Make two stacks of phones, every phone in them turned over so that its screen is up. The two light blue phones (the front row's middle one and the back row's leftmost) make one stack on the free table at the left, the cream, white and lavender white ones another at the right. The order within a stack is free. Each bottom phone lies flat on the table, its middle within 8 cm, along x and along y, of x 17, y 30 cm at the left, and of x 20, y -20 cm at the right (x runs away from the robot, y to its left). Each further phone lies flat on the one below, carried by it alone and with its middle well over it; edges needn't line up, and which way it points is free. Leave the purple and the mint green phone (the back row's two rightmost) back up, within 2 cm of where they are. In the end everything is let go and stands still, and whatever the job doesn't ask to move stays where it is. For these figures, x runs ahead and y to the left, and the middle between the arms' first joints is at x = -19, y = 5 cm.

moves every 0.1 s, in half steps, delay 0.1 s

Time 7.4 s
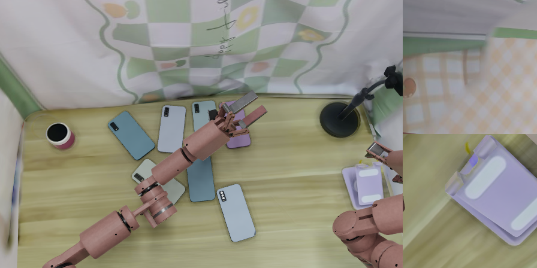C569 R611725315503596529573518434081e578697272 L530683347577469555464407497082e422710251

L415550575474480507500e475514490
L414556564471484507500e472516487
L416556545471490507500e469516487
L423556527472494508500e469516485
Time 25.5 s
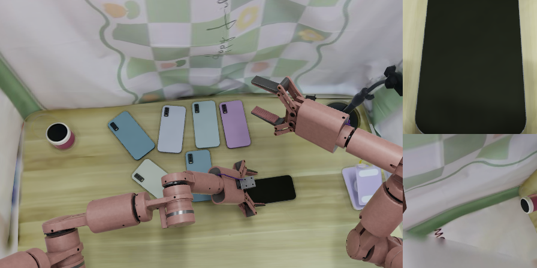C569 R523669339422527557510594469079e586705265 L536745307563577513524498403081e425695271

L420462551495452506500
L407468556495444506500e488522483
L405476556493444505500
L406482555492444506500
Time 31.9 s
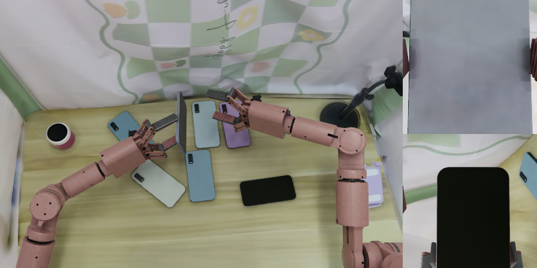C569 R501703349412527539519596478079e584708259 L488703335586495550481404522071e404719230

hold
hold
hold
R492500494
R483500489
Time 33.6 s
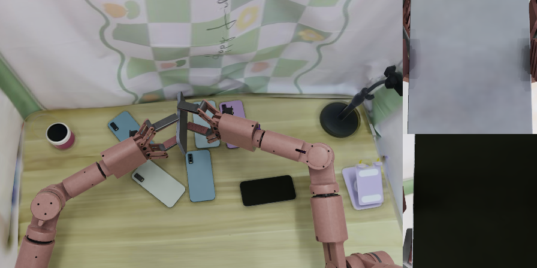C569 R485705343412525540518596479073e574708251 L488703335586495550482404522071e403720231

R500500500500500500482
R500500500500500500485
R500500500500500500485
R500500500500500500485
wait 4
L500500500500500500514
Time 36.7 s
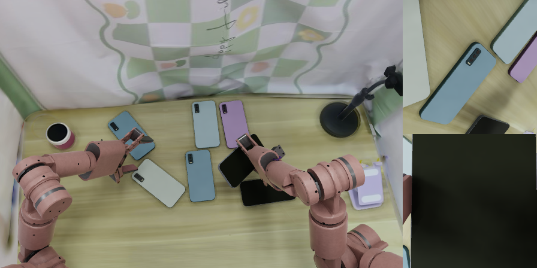C569 R532726319495591541554537424071e566700257 L461727323537588530553454571081e413705263

R573548459480528455490 L476532491472496550500
R569552461480526458490 L476536488472496547500
R558556464482522465490 L484530492478496539500
R545560470486518470490 L488528493482498532500e517454532
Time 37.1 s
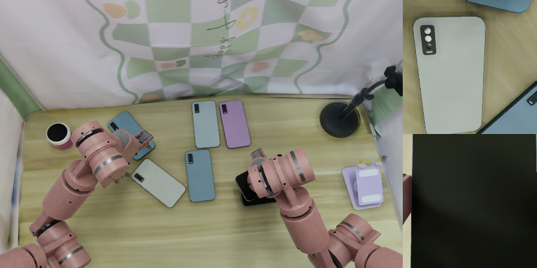C569 R547737311531592524544509411071e563697258 L457736321503599511560489579081e420694274

R528550482490510481490 L493522496489498520500e504472524
R513538490496504492490 L494512501497498510500
R507520495 L497506500
R503506497
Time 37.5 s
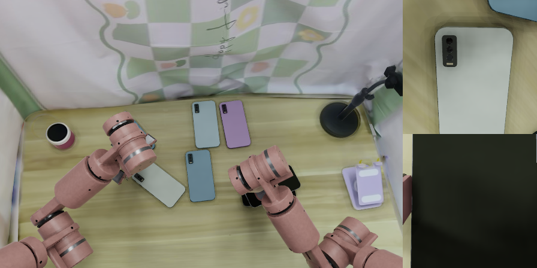C569 R551746308541589518540500408071e562697257 L455739320493600505560501580081e422689277

hold
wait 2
R500504500 L505506497
R500508500 L509512495
R500516500 L516528490500502500500
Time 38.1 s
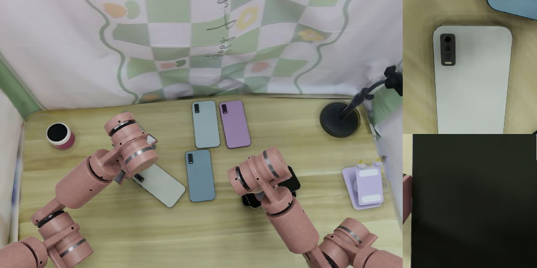C569 R551746308541589519540501408071e562698256 L456740319493600505560500580081e423690277

R498522499 L523542488
R500518497 L519546490498502499500
R500514497497500500490 L513544490e487514497
R498510499e508500509 L509536492e484510500
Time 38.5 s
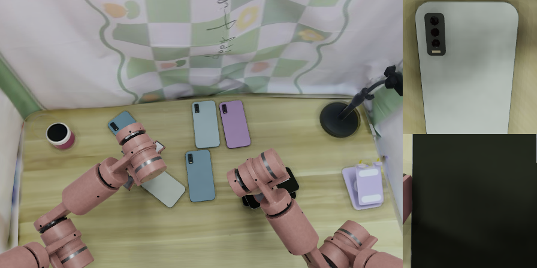C569 R551750308541589518540501408071e563698255 L461749317494600505561500579081e423692274

R500506500e511502509 L503528497
L501522498
L501518498
L500510500
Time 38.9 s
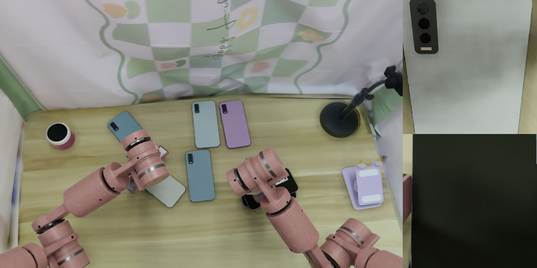C569 R551751308541590518540500408071e564699256 L462754316494600504561500579081e421694274

L498506499
R500500500500500500514 L498502499500500500475
R500500500500500500511 L500500500500500500475
R500500500500500500509 L500500500500500500482
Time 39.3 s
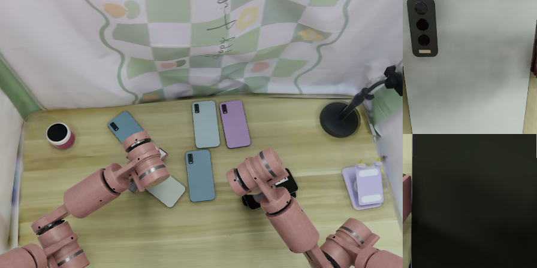C569 R551751308541590518540500408077e564699256 L462755316494600505561500579072e421694274

L500500500500500500484
L500500500500500500484
L500500500500500500484
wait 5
R500496500 L500496500
R500492500 L500492500
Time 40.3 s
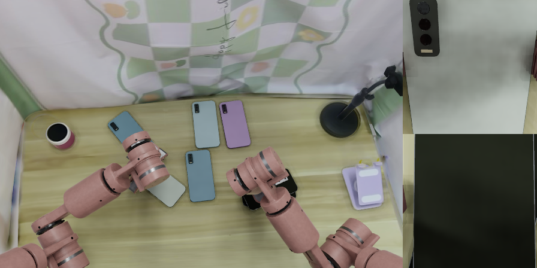C569 R551751308541590517539500408079e564698256 L462755316494600505561500579072e421694274

R496478502501498506500 L504476501501500496490
R492464504501498511500 L509462505503500490490
R481446513502494525500 L524448512503500471490
R469432519504488539500 L537436518504500454490
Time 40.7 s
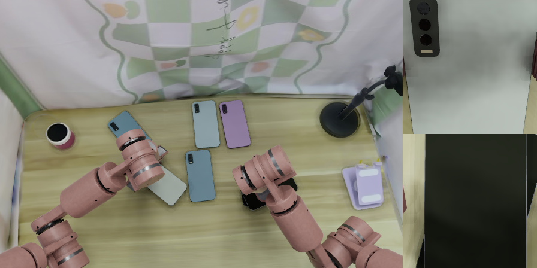C569 R548743309530593519542504409079e565698258 L465747318506600506561492579072e419695273

R463434526506488549500 L542444521508498447490
R460440527505486553500 L548452521507498441490
R461446525504486552500 L546460520506498443490e454540470
R461450525504488552500 L545466521506496443490e456542462
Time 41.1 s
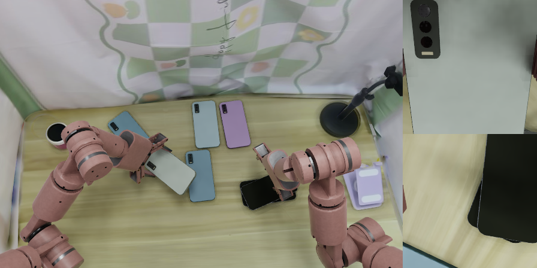C569 R540731314495597523547523414079e568699261 L474736321542590511553466578072e413701270

R463454524504488552500 L546470520506498443490
R461456522504488552500 L546472520506498443490
R461458522502488554500 L546474520504496441490
R461460522502486554500 L545476521504498441490
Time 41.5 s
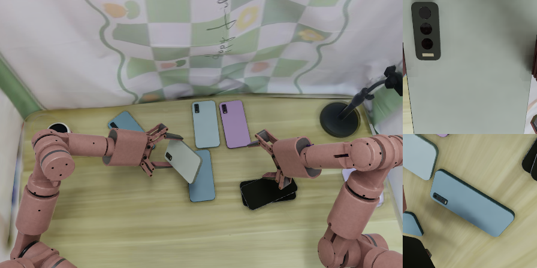C569 R531720319454586523542544420079e569700262 L485728327577562516531442576072e406709260

R464462522504488552500 L546478520504498444490
R462464521502488551500 L548478521504496444490
R468470517501488542500 L544486518504498451490
R472472516501488540500 L543486514501500457490
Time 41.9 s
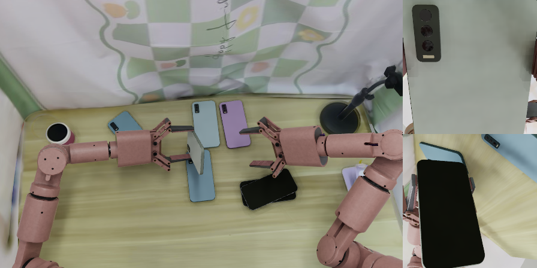C569 R522711324421558518528562426079e569701262 L497723331596518519499431572072e406712253

R476478514501492534500 L537486515501498464490
R480482512501494527500 L534486515501498470490
R488488505502496517500 L528490510500500482490
R495494503501498508500 L522498505499500492490
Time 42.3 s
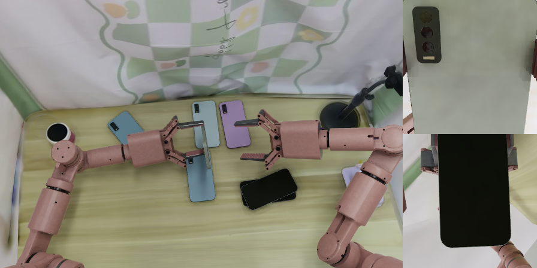C569 R518707326409540514519567428079e569701262 L505720334598497520483432572072e409710255

L510496503
hold
hold
hold
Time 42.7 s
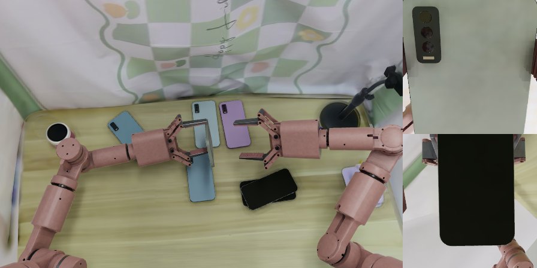C569 R517707326409539514518568428079e569701262 L506720335598495520482432571072e410709257

R490506502
R483512504
R468520505
R452526508502500501500
R453520503
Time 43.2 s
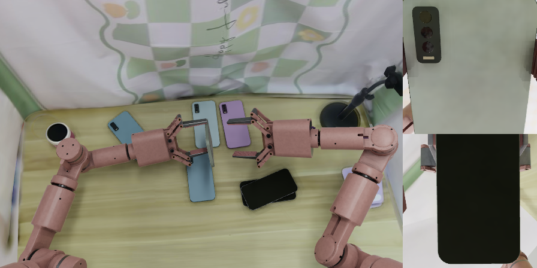C569 R511711329409538515517569429079e567701260 L506720335598495520482432571072e410709257

R458516501502498501500
R464512499
R471508497
R478504498e504506493
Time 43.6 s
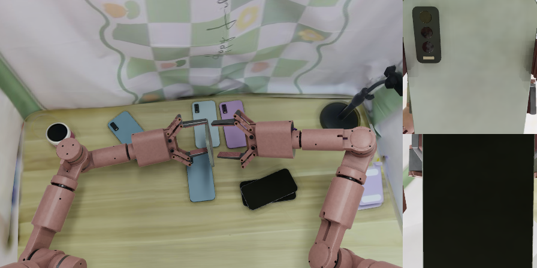C569 R503713329408538514518569430079e564700258 L506720335598495520482432571072e410709257

R484502497e508510494
R493504499
R496500499
R498500499500500500475
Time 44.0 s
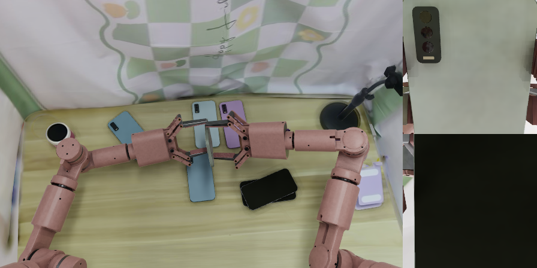C569 R501714328408538514518569430079e564701257 L506720335598495520482432571072e410709257

R500500500500500500475
R500500500500500500482
R500500500500500500483
R500500500500500500483
R500500500500500500483
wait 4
L500500500500500500514
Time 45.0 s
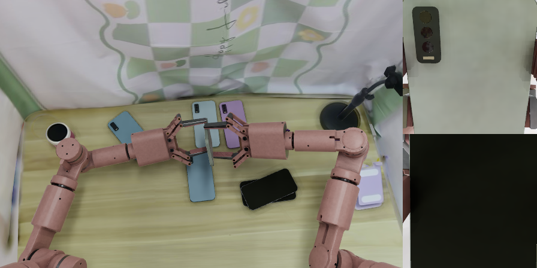C569 R501714328408538514518569430072e564701257 L506720335598495520482432571072e410709257

L501500498500500500511
L500500500500500500509
hold
hold
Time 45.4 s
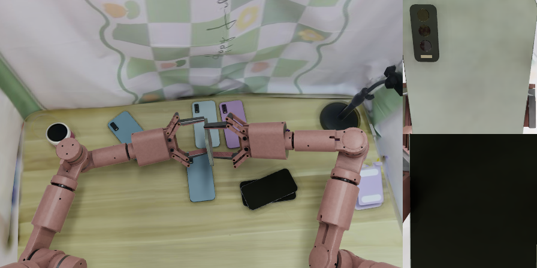C569 R501714328408538514518569430072e564701257 L506719335598495520481432571080e410709257

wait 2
L496500499
R503500500 L491502498
R514500499499502494490 L477504497
R523502498500504490490 L460504495
